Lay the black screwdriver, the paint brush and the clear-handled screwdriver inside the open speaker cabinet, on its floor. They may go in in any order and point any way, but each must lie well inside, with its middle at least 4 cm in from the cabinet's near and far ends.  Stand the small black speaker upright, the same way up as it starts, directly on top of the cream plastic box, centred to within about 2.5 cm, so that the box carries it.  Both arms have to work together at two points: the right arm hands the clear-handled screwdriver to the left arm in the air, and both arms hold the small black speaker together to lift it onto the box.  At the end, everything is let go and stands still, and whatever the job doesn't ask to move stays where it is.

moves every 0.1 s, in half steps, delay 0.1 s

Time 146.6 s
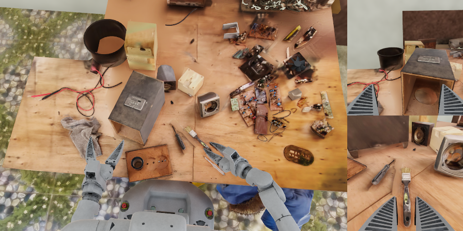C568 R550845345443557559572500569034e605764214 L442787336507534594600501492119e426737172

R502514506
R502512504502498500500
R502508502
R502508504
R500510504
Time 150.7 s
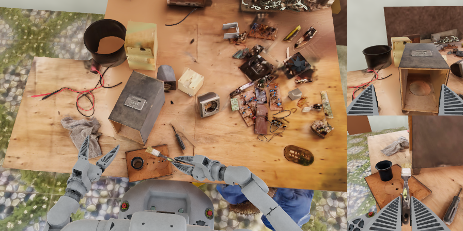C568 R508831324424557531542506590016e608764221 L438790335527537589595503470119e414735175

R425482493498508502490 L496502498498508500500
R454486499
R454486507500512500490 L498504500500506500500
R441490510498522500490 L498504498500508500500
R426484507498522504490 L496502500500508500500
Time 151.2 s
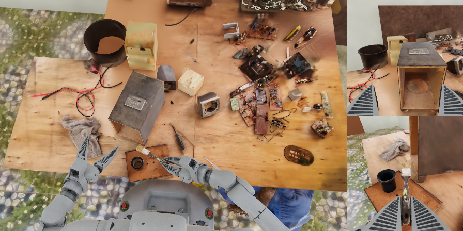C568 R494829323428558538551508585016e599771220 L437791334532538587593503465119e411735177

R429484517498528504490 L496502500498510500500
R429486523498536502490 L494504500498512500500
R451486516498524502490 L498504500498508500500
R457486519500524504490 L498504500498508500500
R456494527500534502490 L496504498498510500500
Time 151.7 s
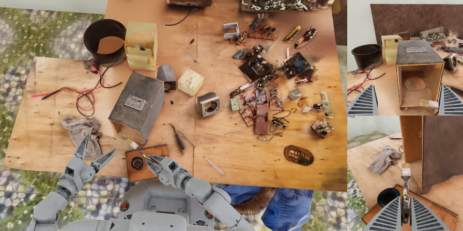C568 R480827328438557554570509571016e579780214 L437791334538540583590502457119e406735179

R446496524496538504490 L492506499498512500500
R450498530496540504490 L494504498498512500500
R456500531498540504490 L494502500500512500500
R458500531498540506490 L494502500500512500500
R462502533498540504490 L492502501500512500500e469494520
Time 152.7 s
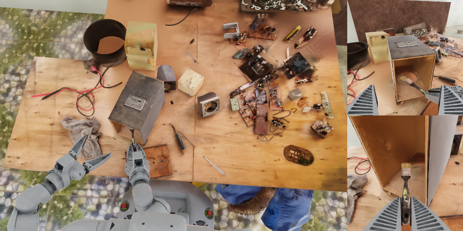C568 R463830345484557581599514510016e528777209 L433794332554543572580501440119e395735188

R480508562500534504490 L492500501500512502500
R484506559500526504490 L494500502500508502500
R496506554500520502490 L498500502500506500500
R497502544500516502490 L498498502500506500500
R500500526502510502490 L498496502
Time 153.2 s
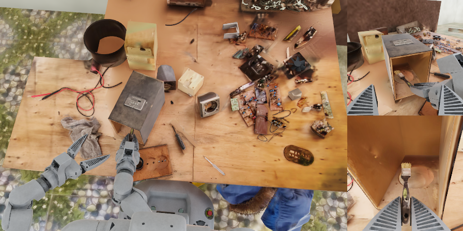C568 R460833357500557582598516488016e513772219 L432795332559544568575501434119e391735191

R501506518e502508524 L498498500
R507514516500504500490e508512525 L498498500500504500500
R505514516
R503510512 L498498502500504500500
R505510510500502500490
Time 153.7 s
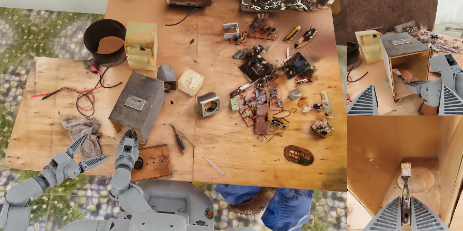C568 R460835360502556583598517486016e511772225 L431796332561544566573501432119e390735193

R503510510
R501508508500504500490 L498496502500502498500
R501508508 L498498500
R505508508e505508516 L498500500500502500500
R506506506e509508511
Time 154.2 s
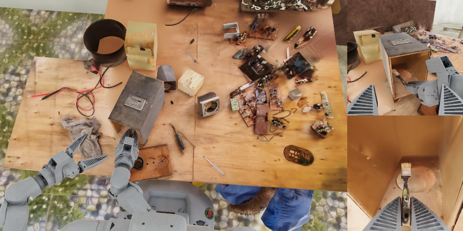C568 R460837362504556583597517484016e511772227 L431796332562544565572500431119e389735194

R504502504
hold
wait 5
R500500500500500500514
R500500500500500500512
R500500500500500500511
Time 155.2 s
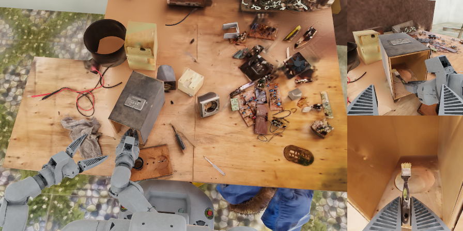C568 R460838363504556583597517484025e511773228 L431795332562544565572501431119e389735194

hold
hold
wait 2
R497480482
R493458464
R490466451498486498500
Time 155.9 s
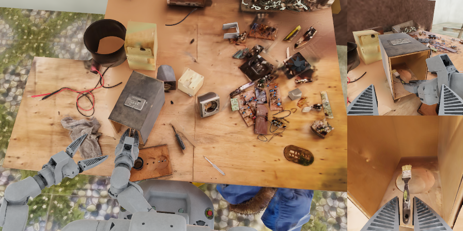C568 R459833360504556583597517484026e514774225 L431795332562544565572501431119e389735194

R492484446498474496500
R500498440500466496500
R505502433500464496500
R527504432500466494500e582520440
R539502433499468492500e586514442
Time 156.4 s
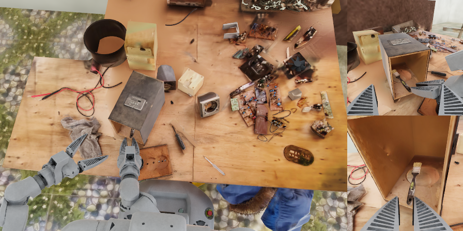C568 R458829346482556581598515511026e527778213 L431795332562544565572501431119e389735194

R542504449500478494500
R554506466500484494500
R567506477500486494500
R571506481500486494500
R570508491500488494500
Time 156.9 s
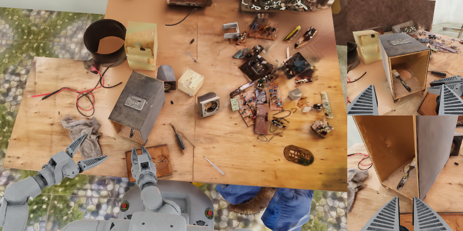C568 R472829338473557578596510526026e545781206 L431795332562544565572501431119e389735194

R572512503502492494500
R571512509502494494500
R569512511502494496500
R571512515502494496500
R567512515500494496500
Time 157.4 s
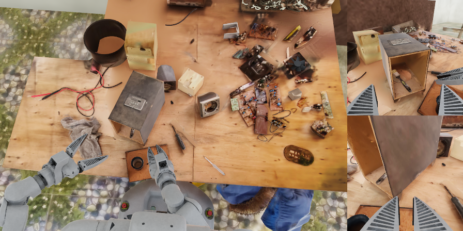C568 R489832341471557577595506532026e559782205 L431795332562544565572501431119e389735194

R567512515500492496500
R569514513502492496500
R567514511502492494500
R565516509502490494500
R563514511502490496500
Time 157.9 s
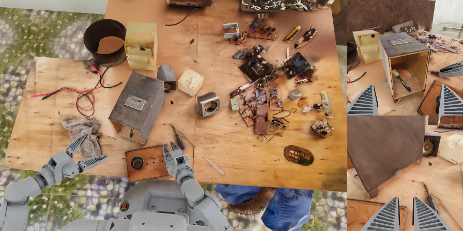C568 R506835346467557576592502538026e572780207 L431795332562544565572501431119e389735194

R559516510500492496500
R542512505500494498500
R530516504
R522522500500496498500
R520522501
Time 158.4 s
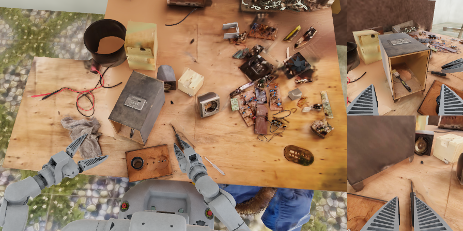C568 R515838347465557574590501543026e580778208 L431795332562544565572501431119e389735194

R518516503
R514514503
R510512501
R510510501
R510508503500498498500
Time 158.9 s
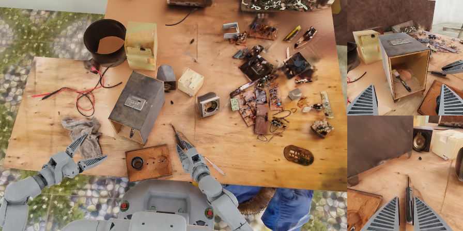C568 R518842348464557574590500543026e582778209 L431795332562544565572501431119e389735194

R510508501
R512506503
R510502503
R506502504
hold
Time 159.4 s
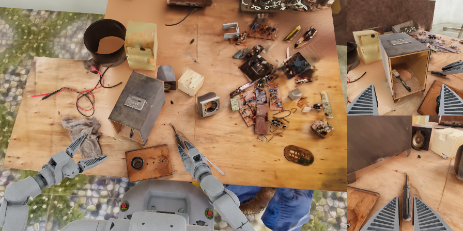C568 R520843348464558573590500544026e583777209 L431795332562544565572501431119e389735194

hold
hold
hold
hold
hold
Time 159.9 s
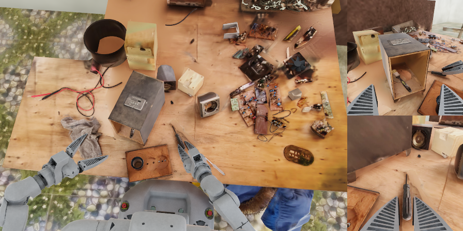C568 R520843348464558573590500544026e583778209 L431795332562544565572501431119e389735194

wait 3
R498508504502500500511
R496516506502498500511
R492520503500498500507
R496516504
R494514502
R494508500
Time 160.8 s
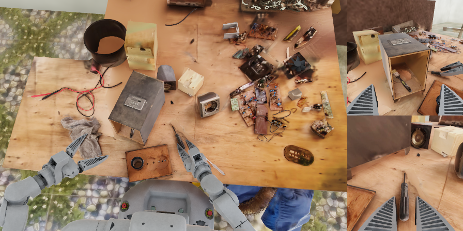C568 R520847350464557574590499544036e582778210 L431795332562544565572501431119e389735194

R494508498
R494510500
R494512498
R494510500
R494508498
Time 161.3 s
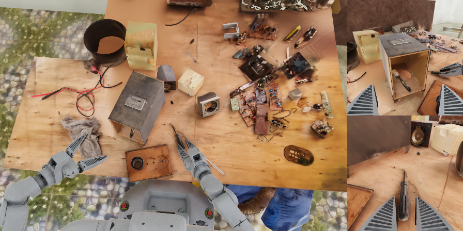C568 R520849351464557574590499544036e582779211 L431795332562544565572501431119e389735194

R494504498
R494502496
R494502496
R494502496
R498500498
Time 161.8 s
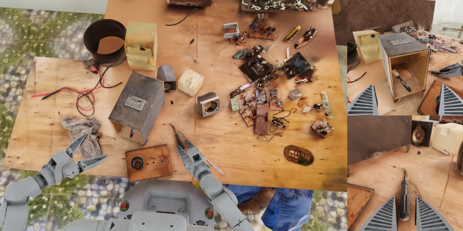C568 R519849351464557574590499544036e582779211 L431795332562544565572501431119e389735194

hold
hold
R498500498500500500463
R498500498500500500463
R500500498500500500481
R500500498498500502482
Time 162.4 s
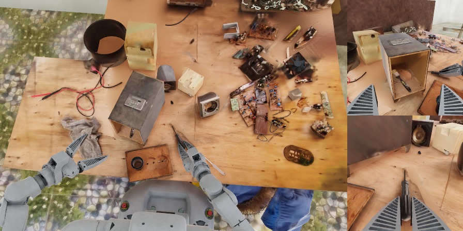C568 R519849351464557574590499544019e582779211 L431795332562544565572501431119e389735194

R500500498498500502482
hold
R501472492 L498500500
R501442486500498500490 L494500500
R499456486 L494500500
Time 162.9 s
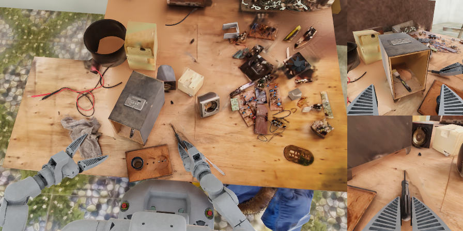C568 R519843350463557573589500545019e583778211 L430796332562544565572501431119e389735194

R484478467498488500490 L496498502
R468484448496480502490 L496498500
R459482439498476502490 L496498500
R475490458498484502490
R475488460498484502490 L496498500
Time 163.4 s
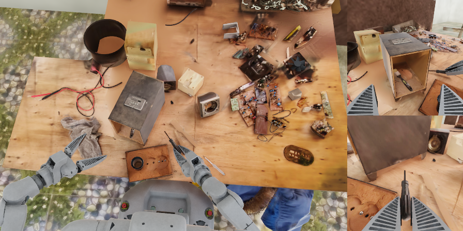C568 R512838340452557567582502557019e590774208 L429796332562544565572501431119e389735194

R464484450498480502490 L496498500
R456480441496476504490 L496498500
R471486460498482502490 L498498500
R468486468498486502490 L496498502
R453480461496486502490 L496498502
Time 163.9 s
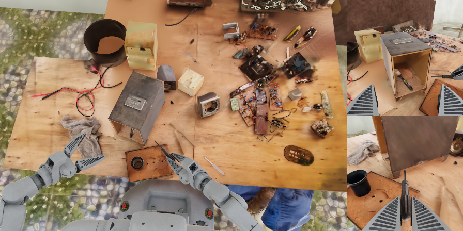C568 R504834330441557557572505569019e595770208 L428796332562544565572501431119e388735195

R441476454496484504490 L496498500
R460484471498490502490
R455486489496502502490 L496498500
R440482502496512502490 L496500500
R428472509498514506490 L494498500
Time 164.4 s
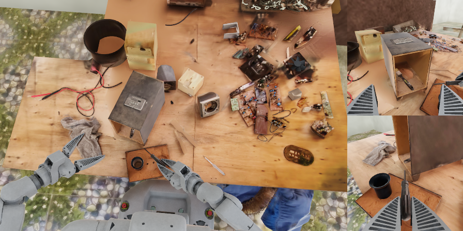C568 R490831323438558553570510571019e591773209 L427796332562544565572501431119e388735195

R455478511500510504490 L498498500
R458484523498518504490 L496498502
R446488534498528502490 L496498502
R444486534498526504490 L496498500
R447488544498528506490 L496498500
